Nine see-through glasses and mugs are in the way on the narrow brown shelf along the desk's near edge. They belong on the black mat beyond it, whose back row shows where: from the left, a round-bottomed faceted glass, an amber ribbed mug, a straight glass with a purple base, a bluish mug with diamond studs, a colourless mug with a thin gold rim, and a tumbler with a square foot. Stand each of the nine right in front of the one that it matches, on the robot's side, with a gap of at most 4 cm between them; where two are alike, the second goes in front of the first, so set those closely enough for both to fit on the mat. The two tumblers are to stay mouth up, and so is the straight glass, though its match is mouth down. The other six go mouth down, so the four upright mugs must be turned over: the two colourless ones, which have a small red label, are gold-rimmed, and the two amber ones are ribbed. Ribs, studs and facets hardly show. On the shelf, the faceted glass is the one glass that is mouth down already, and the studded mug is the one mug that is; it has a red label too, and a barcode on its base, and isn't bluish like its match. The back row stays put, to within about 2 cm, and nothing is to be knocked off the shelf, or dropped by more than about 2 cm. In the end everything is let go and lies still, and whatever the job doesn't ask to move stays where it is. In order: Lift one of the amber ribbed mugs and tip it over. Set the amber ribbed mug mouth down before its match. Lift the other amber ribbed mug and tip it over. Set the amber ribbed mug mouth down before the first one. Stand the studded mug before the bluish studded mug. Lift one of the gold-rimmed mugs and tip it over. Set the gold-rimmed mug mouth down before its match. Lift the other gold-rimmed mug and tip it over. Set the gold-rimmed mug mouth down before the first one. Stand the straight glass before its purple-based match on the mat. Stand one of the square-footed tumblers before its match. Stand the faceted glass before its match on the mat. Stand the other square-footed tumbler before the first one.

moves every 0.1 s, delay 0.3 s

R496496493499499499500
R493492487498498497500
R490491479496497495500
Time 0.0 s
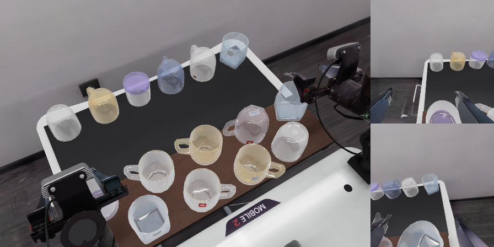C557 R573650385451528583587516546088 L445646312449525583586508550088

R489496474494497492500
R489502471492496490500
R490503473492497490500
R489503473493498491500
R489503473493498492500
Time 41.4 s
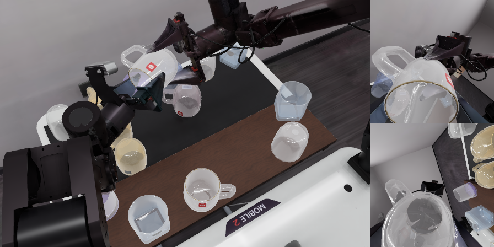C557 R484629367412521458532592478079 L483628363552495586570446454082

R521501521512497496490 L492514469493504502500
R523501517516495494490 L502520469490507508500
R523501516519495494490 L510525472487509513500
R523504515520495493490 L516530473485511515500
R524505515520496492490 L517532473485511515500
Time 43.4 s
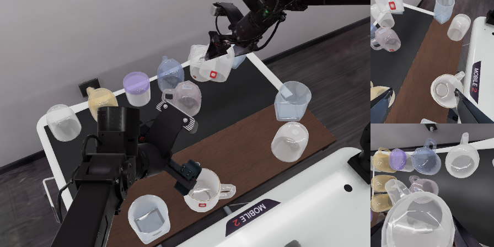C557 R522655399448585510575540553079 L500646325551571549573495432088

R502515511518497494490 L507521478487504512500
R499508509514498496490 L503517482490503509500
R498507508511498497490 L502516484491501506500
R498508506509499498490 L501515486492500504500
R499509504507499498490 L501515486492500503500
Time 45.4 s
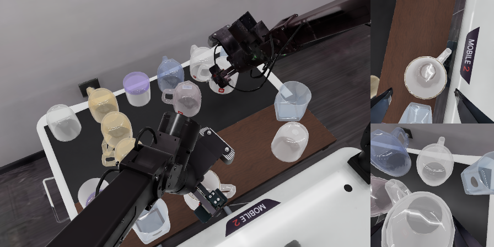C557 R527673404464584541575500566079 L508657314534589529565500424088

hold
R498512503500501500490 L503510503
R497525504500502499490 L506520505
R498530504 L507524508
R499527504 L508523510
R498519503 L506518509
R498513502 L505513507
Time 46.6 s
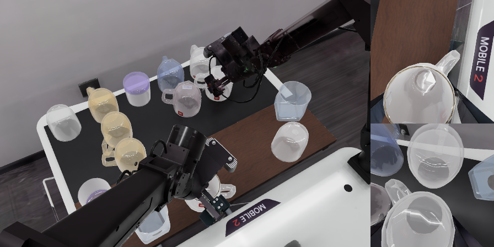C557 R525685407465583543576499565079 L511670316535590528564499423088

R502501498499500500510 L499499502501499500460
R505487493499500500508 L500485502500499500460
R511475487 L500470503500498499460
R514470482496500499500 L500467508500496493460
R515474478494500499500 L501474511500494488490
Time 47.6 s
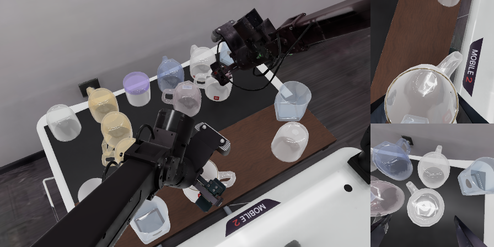C557 R528667403460580544576503565087 L509660319542586528570489429078

R504484468484493516500 L506472519499491476490
R503484468484493517500 L505473518499491476490
R503483468484493517500 L505472518499492476490
R502483468484492517500 L505471518500492476490
R501482470485492518500 L505471518500492476490
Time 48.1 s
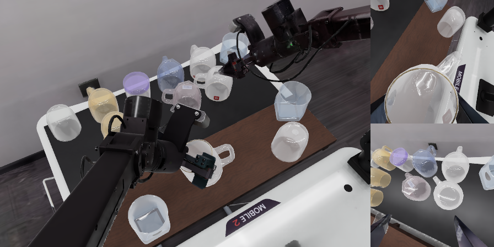C557 R529656392436572525565534568087 L509652326561572533574463444078

R501482470484492518500 L505471518500492476490
R501481469484492518500 L505473517499492476490
R501480469484492518500 L504473516499492476490
R501480470485492518500 L503472517499492476490
R501480471485492518500 L503471517500492477490
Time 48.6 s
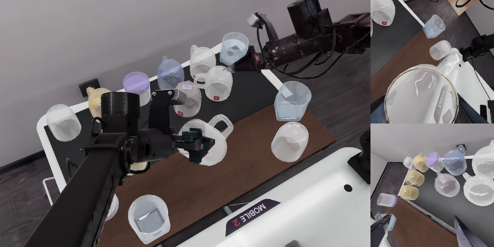C557 R530645381416553506544563565087 L508644333574552542567438458078

R501479471485492518500 L503470517500493477490
R501479472484492518500 L502470516500493477490
R500479473485492518500 L501471516501492477490
R500479474486492517500 L501470516501492478490
R500481477487493515500 L501470516501492479490
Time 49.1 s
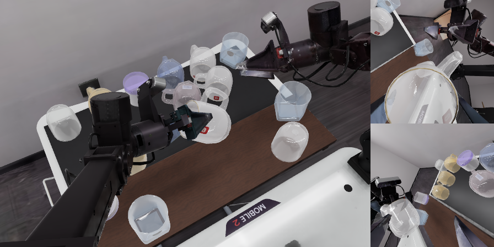C557 R530634370404525490516583554087 L508636341580530553549417474078

R500484480488493513500 L500471516501491480490
R499488483491495509500 L499474515502491482490
R498490484494496505500 L499475514502492484490
R499498491495498501500 L500478511503494489490
R500504497496500499500 L500481509504496493490
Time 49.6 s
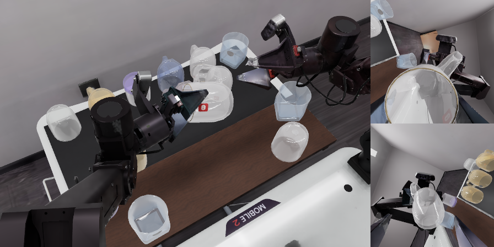C557 R530624360402497479489591539087 L508629347577508563523404485078

R500506499497500498500 L501483508504496495490
R500507499497500498500 L500485506505497497490
R500507499497499498500 L499485505506498498490
R500507499497499498500 L498486503506499499490
R501505498 L498486503506499499490
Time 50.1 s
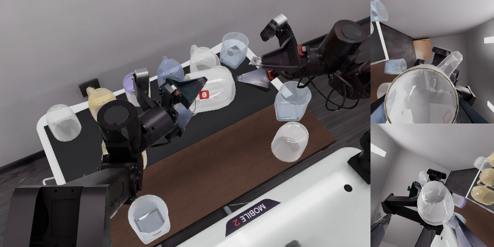C557 R529621357403492476484591537087 L509626351573500568511401489078

R501503498 L499487502506499500490
R500502499 L499487502506499500490
L499490502505499500490
L499493501503499500490
L499496501
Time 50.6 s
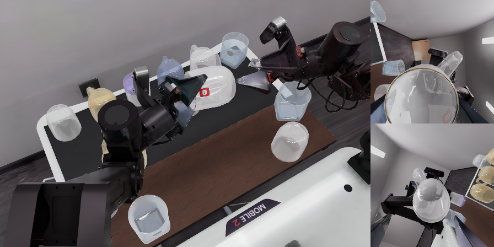C557 R529623357403493477485593535087 L509624351573498568509401487078

hold
hold
hold
R492502497
R483503494
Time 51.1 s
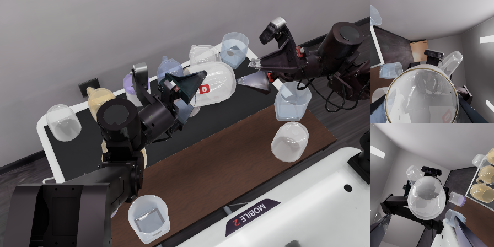C557 R529623357403493476485593534087 L509622352572496569510402484078

R476500494499501501500
R473496495
R475495496
R477495496
R483496498
R487497499
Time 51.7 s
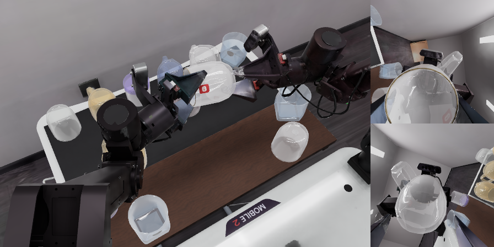C557 R520624353404494474485594531087 L509622352572496569510402484078

R492497501
R495498501
R498498501501501500460
R499499501501500500460
R499499502501500501460
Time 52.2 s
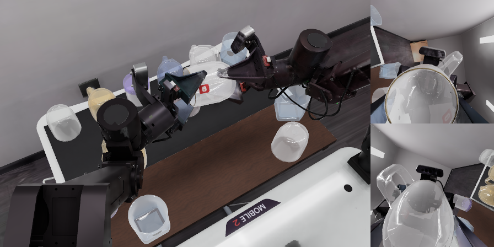C557 R514623351403493475485594532087 L509622352572496569510402484078

R499499502501501501460
R500498502501501500460
R500498501 L500499499500500500514
L499500499500500500511
R509501504 L490500496500500500509
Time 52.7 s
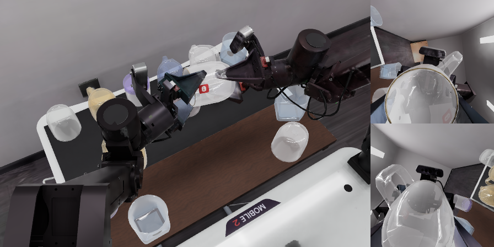C557 R513623351403493475485594532078 L509622352572496569510402484078

R518500507 L481502493
R523503512504498496490 L473503489499502503500
R523507515508496490490 L470505485498503505500
R519509514511493486490 L474515483495505512500
R516512512512491484490 L479521482493507518500
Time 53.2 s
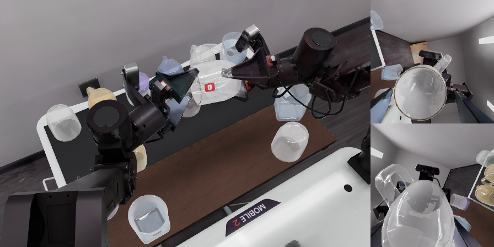C557 R517625354403496476488594533078 L503621351571495570511402482088

R515516512512491482490 L481525480492508520500
R515517511513491482490 L482528478492508520500
R514518509512490483490 L483528477492508520500
R514518509511490483490 L484526475493509521500
R513517510512491484490 L484526474493509520500
